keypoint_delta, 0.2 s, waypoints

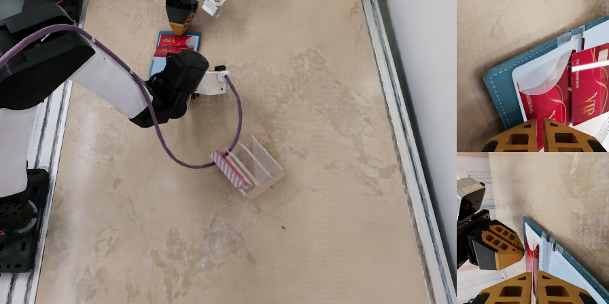R -82 714 584, 10 41 91, -3 91 -41, 0. L -114 731 689, -17 75 -64, -20 -66 -73, 0. Camera 753, 1 90 44, 100 -1 0

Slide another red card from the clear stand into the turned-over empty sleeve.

R499501502501501501501501501 L496517504493517521492514524
